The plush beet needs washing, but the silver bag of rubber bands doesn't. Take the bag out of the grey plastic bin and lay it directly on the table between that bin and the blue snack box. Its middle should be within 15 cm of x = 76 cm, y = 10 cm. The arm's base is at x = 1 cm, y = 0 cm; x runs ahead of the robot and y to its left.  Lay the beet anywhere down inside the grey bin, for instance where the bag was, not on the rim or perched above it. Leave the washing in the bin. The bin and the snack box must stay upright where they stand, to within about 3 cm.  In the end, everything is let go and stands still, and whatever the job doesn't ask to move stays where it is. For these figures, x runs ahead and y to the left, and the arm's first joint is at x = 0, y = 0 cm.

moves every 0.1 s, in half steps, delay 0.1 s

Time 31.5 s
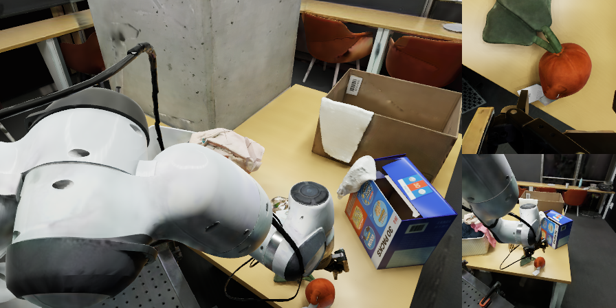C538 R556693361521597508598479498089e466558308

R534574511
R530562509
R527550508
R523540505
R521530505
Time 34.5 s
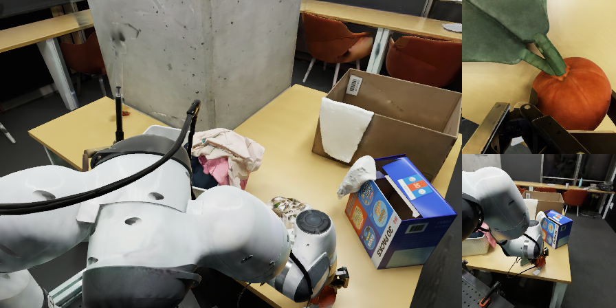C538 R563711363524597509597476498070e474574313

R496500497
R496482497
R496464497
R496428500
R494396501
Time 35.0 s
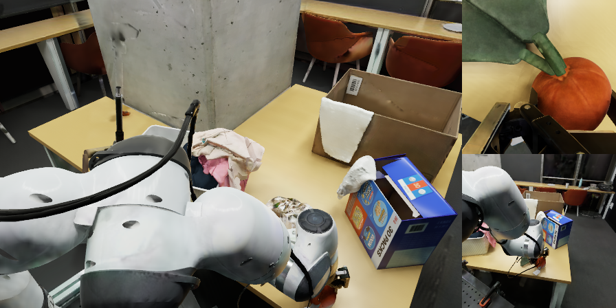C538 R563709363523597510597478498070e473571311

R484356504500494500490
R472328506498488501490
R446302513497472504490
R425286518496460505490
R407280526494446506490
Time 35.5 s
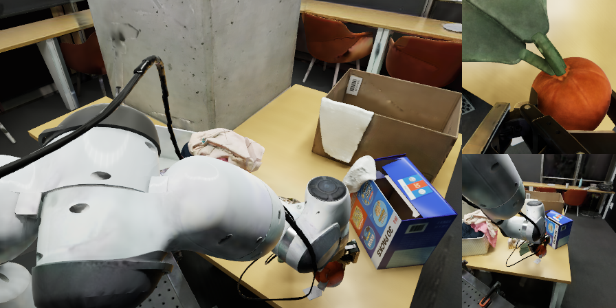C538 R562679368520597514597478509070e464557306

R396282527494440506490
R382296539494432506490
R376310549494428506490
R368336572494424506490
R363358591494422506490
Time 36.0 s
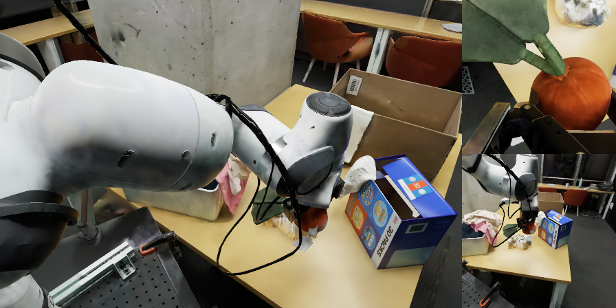C538 R542639380507597521584483551070e446538302

R358394611494420506490
R356420628496420505490
R358452641497418504490
R362474648498418505490
R364488660501418506490
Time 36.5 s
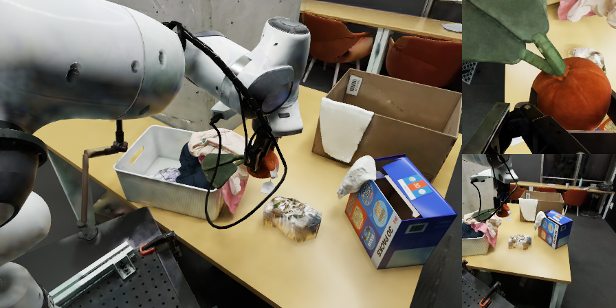C538 R513624405492598517545488588070e441533307

R365494671503418510490
R370492675503418510490
R379492675503420510490
R383496675503424510490
R385498678503426510490
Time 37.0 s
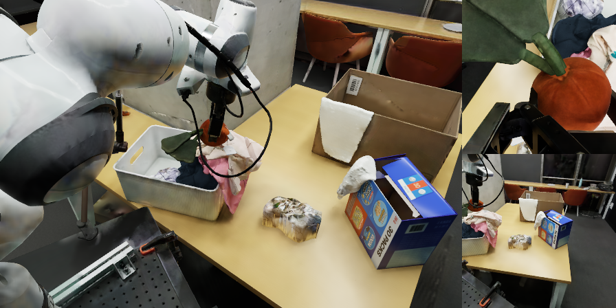C538 R479623440477597507487490599070e450539325

R386500680503430510490
R385502683503434510490
R385504686502440508490
R384506688499446507490
R386526687500464504490
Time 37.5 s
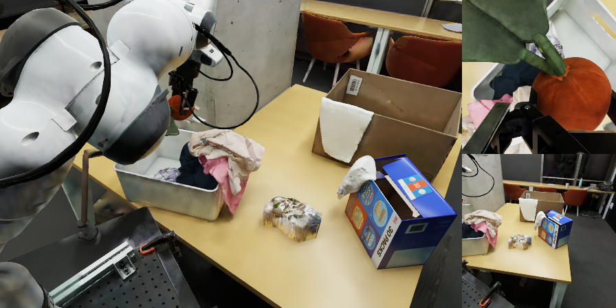C538 R451623471471596497447487584070e453552353

R386546687500478504490
R407600660499492503490
R428648635
R463686591
R487706564501510502490
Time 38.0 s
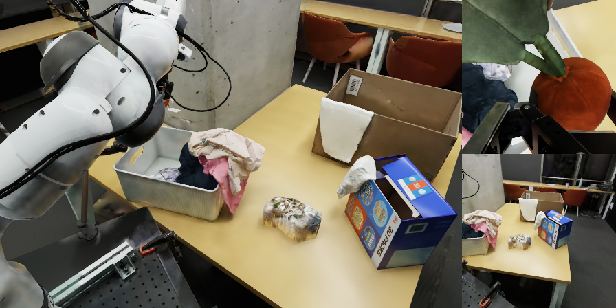C538 R433640492472596491438489577070e447568377

R494700551505512502490
R502692538504510500490
R505674529505510497490
R501662527504508495490
R500644525505506493490
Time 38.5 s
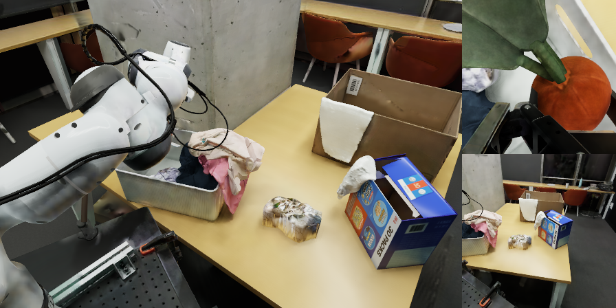C538 R430676495467594492441486579070e448585383

R503634526505504493490
R504618528505504493490
R506608528505504493490
R509594529505504493490
R511582528505504493490
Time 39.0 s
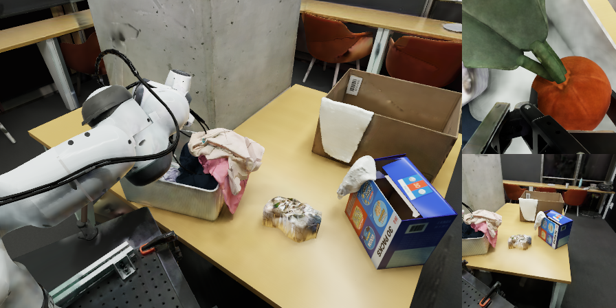C538 R429697495467594491441487580070e447595386

R513568527507504492490
R514566526509502491490
R514558526509502491490
R515554524509502491490
R514548522507500492490
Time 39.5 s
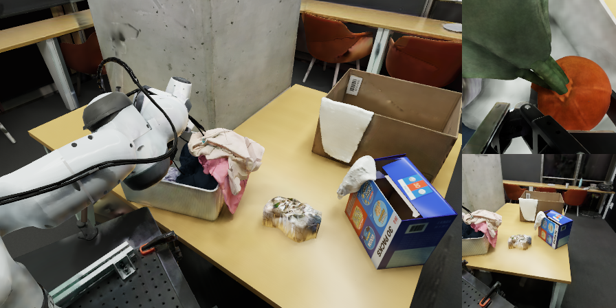C538 R428701496467594491442487580070e445600387

R514546522507500492490
R513546520507500492490
R513544520507500492490
R512542518507502492490
R513538520507502492490
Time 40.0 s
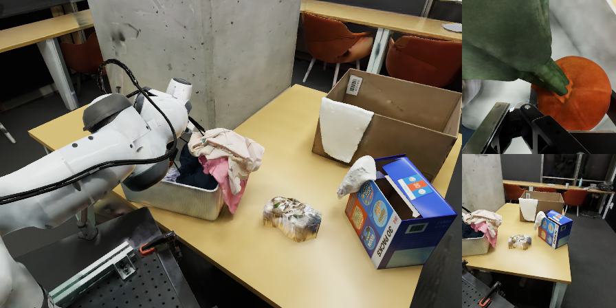C538 R429703496467594492442487580070e444601388

R510530518505502493490
R508518514504502495490
R506512511
R505508509
R504508507
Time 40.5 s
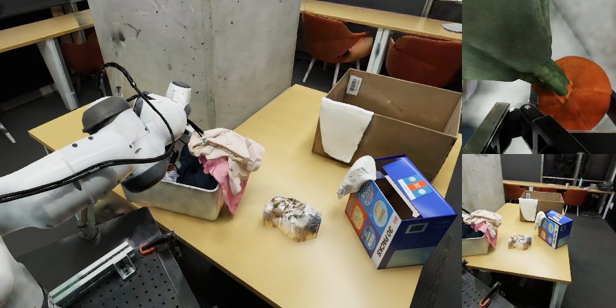C538 R429706497469595493442487580070e443602389

R504508507
R504508507503500496514
R504506507503500496512
R503506505501500497512
R502504504501500497507
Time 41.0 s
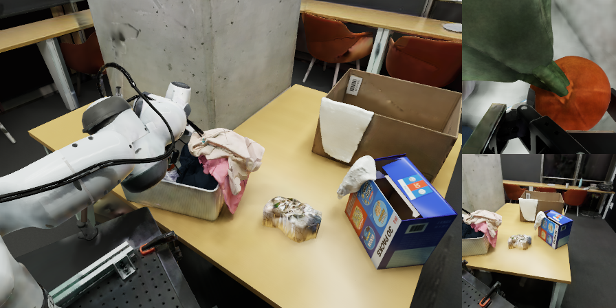C538 R430707498470595495441486580082e443603389

R501496502
R501490502
R501488502
R502488499
R501490497
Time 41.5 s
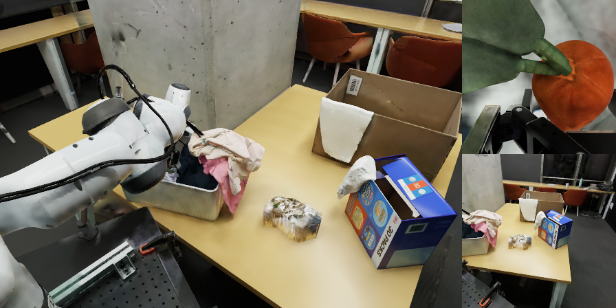C538 R430708499471595495441486580081e443603389

R500492496
R499492494
R501474493
R501456493
R501422490
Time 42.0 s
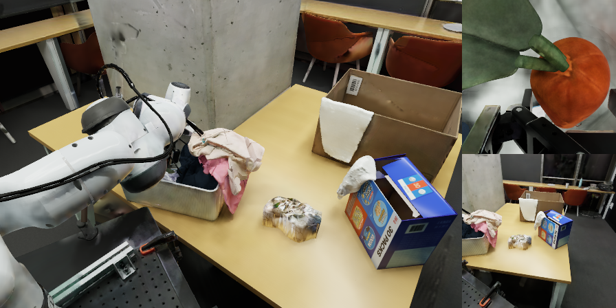C538 R431706500471596496441486580081e443601389

R501396486
R503362480495502503500
R505338475496502505500
R510326472494502506500
R512324468495502503500
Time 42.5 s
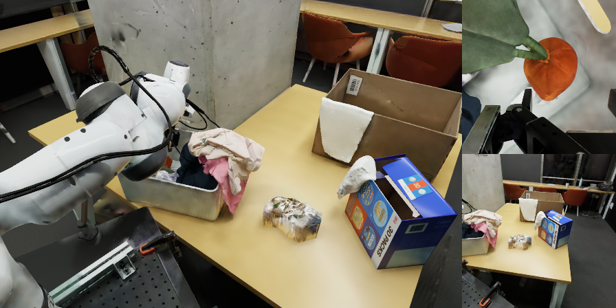C538 R433682502472596496441485579081e444590387

R515338469495502503500
R518352470495502503500
R519372472495502503500
R519386476496502505500
R519402481496504505500
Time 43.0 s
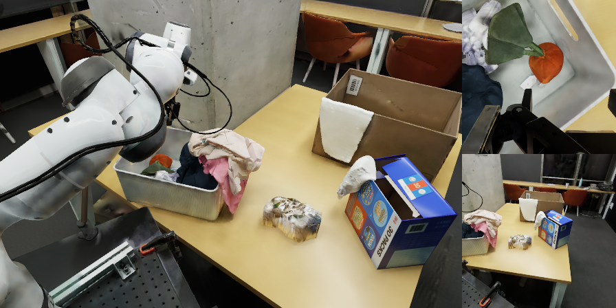C538 R437653499473596495440487579081e445577383

R517412486497502506500
R512444489497502506500
R507470492498502505500
R501490493498500505500
R496500493498500505500
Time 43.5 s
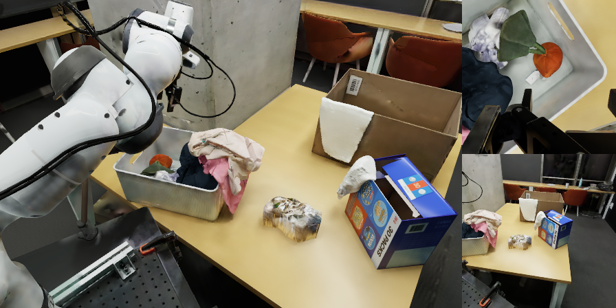C538 R439642498473596495442488580081e444573382

R496500493497500506500
R496500493498500505500
R498500496498500505500
hold
hold
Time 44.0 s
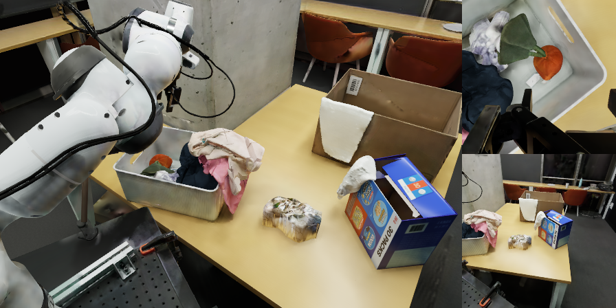C538 R439642497472596494442488580081e444573382

hold
R501504502
hold
hold
hold
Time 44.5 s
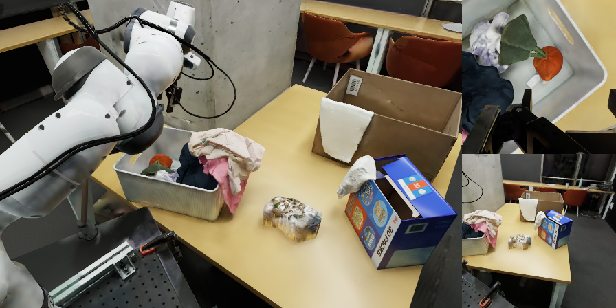C538 R439642497471595494442487580081e444573383

hold
hold
hold
hold
hold
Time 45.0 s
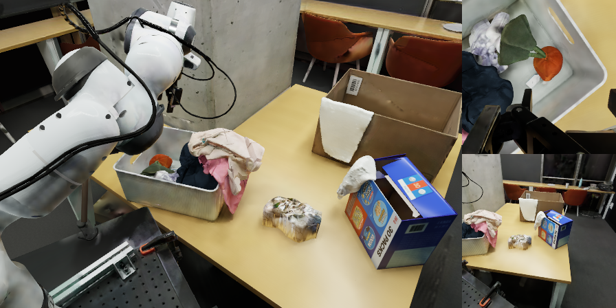C538 R439642498471595494442487580081e444573383

hold
hold
hold
hold
hold
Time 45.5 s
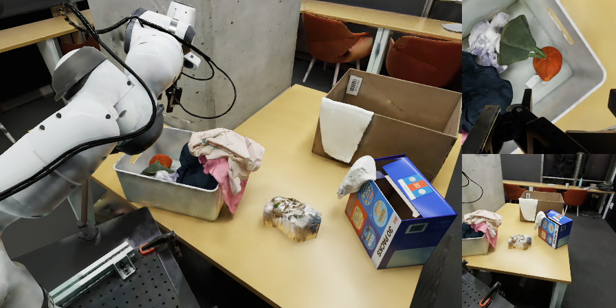C538 R439642498470595494442487580081e444573383

hold
hold
hold
hold
hold
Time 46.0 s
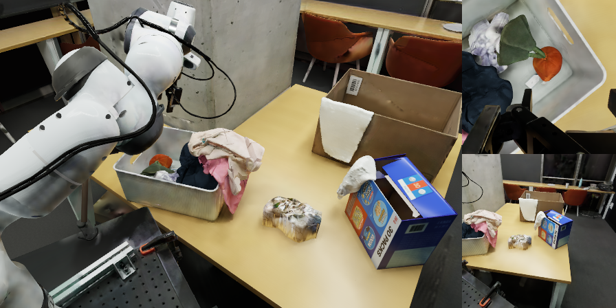C538 R439642498470595494442487580081e444573383

done
